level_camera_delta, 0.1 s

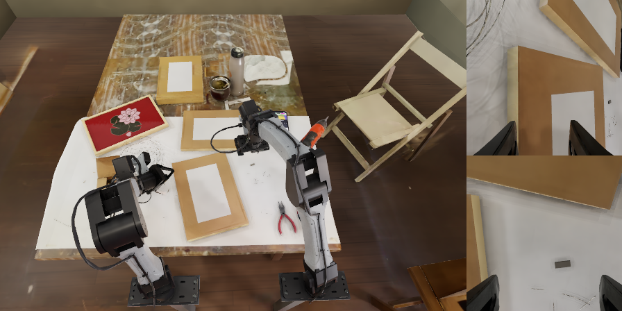R 75 842 597, -9 97 24, 96 3 27, 71. L -227 865 503, 49 59 64, 64 -74 19, 37. Camera 929, 1 83 56, 100 -2 0

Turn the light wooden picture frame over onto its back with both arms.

R497512492495499500499 L503502497499501497499
